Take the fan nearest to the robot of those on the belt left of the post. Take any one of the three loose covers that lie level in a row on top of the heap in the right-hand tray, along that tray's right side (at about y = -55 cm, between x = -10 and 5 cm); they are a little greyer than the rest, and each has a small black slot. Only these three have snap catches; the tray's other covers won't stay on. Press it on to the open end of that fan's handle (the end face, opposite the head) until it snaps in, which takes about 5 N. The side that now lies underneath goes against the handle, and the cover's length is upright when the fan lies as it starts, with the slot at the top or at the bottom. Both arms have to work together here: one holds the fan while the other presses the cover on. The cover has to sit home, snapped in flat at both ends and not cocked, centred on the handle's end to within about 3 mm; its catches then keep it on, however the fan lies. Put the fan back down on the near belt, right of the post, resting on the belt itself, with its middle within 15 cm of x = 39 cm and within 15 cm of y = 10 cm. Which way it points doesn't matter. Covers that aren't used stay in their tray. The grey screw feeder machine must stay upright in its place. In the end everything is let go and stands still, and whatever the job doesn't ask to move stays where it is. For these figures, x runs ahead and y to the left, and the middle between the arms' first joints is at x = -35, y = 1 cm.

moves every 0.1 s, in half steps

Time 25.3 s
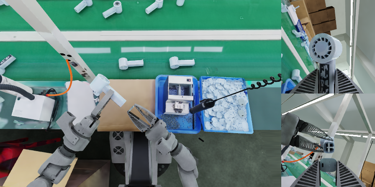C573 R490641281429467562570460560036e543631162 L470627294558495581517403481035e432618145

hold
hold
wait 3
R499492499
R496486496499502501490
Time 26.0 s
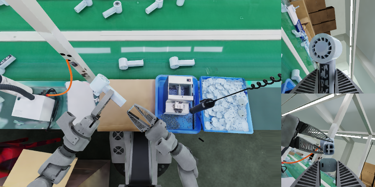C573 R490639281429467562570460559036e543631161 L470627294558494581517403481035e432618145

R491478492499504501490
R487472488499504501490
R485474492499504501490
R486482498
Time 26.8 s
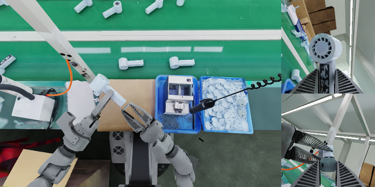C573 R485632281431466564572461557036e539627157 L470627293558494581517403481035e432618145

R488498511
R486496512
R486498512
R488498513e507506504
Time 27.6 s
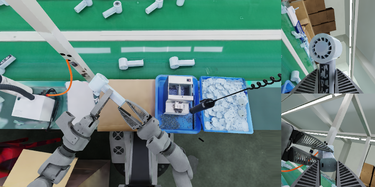C573 R482630284431466564572461557036e539628158 L470626294557494582517403481035e432618145

R497502503 L507504495
R497502503 L507504495
R497502503 L507504495
R497504503 L507506495
R497504503 L507506495
R497502503 L507504495
R499504501500502500505 L507504495
R500504500 L507506495
R501504499500500500514 L507506495
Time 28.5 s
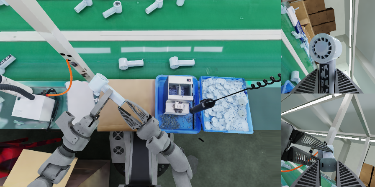C573 R482630284432465564573461557038e539628158 L470626294557494582517403481035e432618145

R503506497500500500514 L507504495
R503504497500500500510 L506504497
R504502498
R512506492
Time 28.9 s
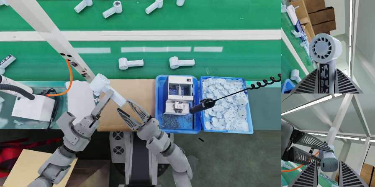C573 R483631283432465564573461557048e540628158 L470626293558494581517403481035e432618145

R522510485
R539520465499500499507e539494478
R551528452499500499507
R546528452497500497509
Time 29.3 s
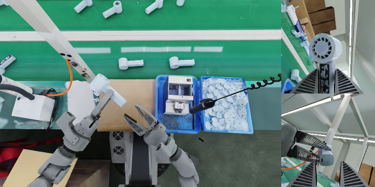C573 R491633277432464564573461556055e546627155 L470627293558494581517403481035e432618145

R538524461499500499506
R520514478
R507508493
R503504497
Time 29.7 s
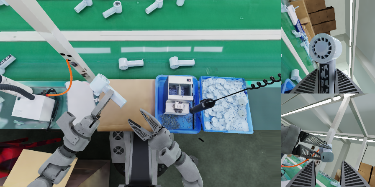C573 R494635273432465564573461556058e549627154 L470627293558494581517403481035e432618145

R503504497
R501504499
R503504500
R503504500
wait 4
L506504511502502507490
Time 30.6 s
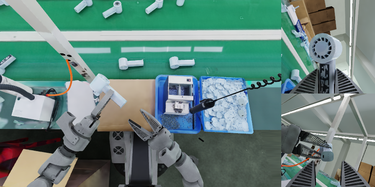C573 R494636273432465564573461556058e549626153 L471627294558495581518403481035e431619146

L514508523505504512490
L531512549510510525490
L539520573515514535490
L550522591519516544490
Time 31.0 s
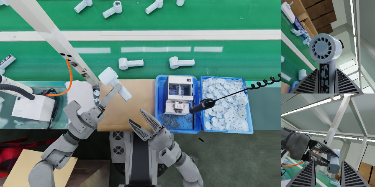C573 R494636273432465564573461556058e549626153 L478632304565502576535410473035e425627158

L556524599521516549490
L556522605521516549490
L556524608520516550490
L556526608518516551490
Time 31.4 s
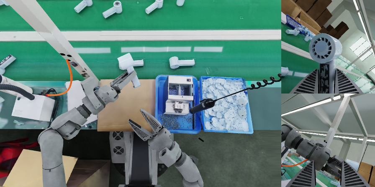C573 R494636273432465564573461556058e549626153 L491639324570518569559431458035e414636186

L554526608518514551490
L548526608515514552490
L545526608515514552490
L537524609515514552490
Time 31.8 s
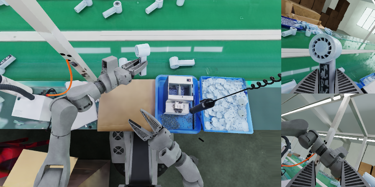C573 R494636273432465564573461556058e549626153 L503648343568538563574461445035e409634219

L531524606513512552490
L522522604511512550490
L519518601510514549490
L509518597508514548490
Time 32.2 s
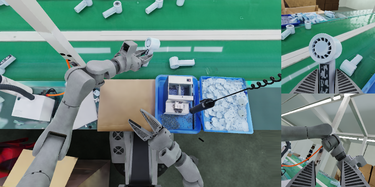C573 R495636273432465564573461556058e549626153 L510656360557558559575492435035e411621249

L502516593507514546490
L492514587507516546490e524380619
L486512584505518545490e534372609
L472504585505518545490
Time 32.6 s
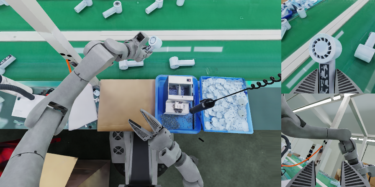C573 R495636273432465564573461556058e549626153 L509666373541575552564517425035e418600272

L467500581505520542490
L464498570503522541490
L457498566502524540490
L451500558501526538490
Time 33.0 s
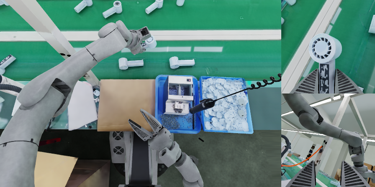C573 R495636273432465564573461556058e549626153 L501672383524586545541533415035e431580283

L445500552502528537490
L444504541502528534490
L444510533499526531490
L459524522498520523490
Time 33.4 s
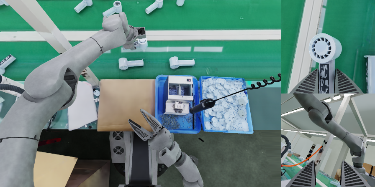C573 R495636273432465564573461556058e549626153 L488677390510591541516539409035e444571285

L477534517501514514490
L492544506500508506490
L501550499
L506540497
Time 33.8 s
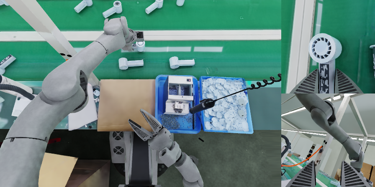C573 R495636273432465564573461556058e549626153 L486685391508591541510540409035e453574284

L506528497
L506516500e538508491
L506510500e531504493
L509496502
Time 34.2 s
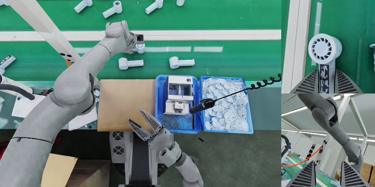C573 R495636273432465564573461556058e549626153 L486688391508591541510540409034e459575283

L507498501
L504498498
L506500497
L504500498
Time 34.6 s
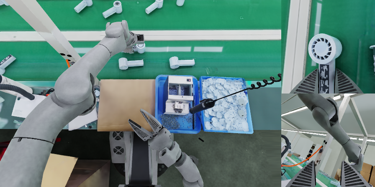C573 R495636273432465564573461556058e549626153 L486688391508591541510540409034e459575283

hold
hold
L501500499500500500515
L501500499500500500515
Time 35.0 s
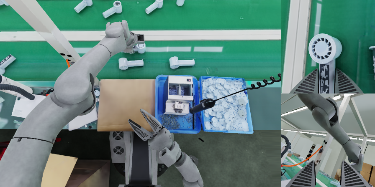C573 R495636273432465564573461556058e549626153 L487688391509591540510540409041e459575283

L499500501500500500513
L497498503
hold
hold
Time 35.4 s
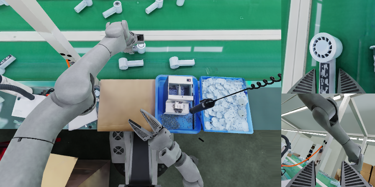C573 R495636273432465564573461556058e549626153 L486688391508591541510540409048e459575283

hold
L500494497
L498488493
L491472489e414480517
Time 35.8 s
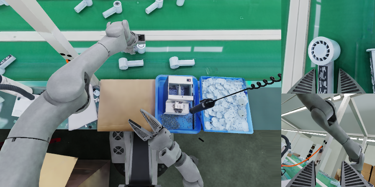C573 R495636273432465564573461556058e549626153 L488686389509591540509539408048e453573284

L482458487
L482440487501498501507
L485428484501498501507
L485420481500498500512
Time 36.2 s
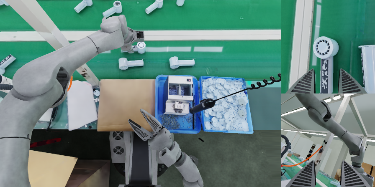C573 R495636273432465564573461556058e549626153 L486675385509591540509539409056e439567286

L488418478500498500509
L489436485501498499508
L492456490
L491480495
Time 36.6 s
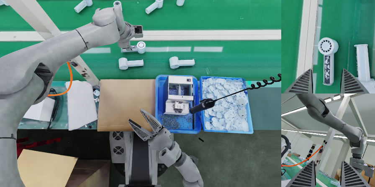C573 R495636273432465564573461556058e549626153 L484664382509591541509540409065e431561285

L496492499
hold
hold
hold
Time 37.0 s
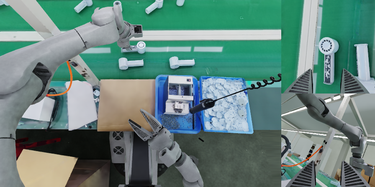C573 R495636273432465564573461556058e549626153 L484664382509591541510540409065e430560285

hold
hold
hold
hold
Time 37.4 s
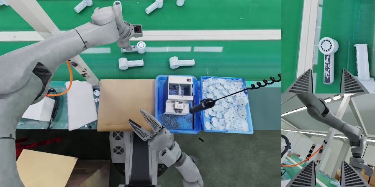C573 R495636273432465564573461556058e549626153 L484664382509591541510540409065e430560285

hold
hold
hold
hold
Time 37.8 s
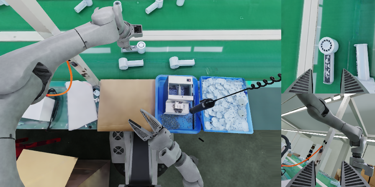C573 R495636273432465564573461556058e549626153 L484664382509591541510540409065e430560285

done
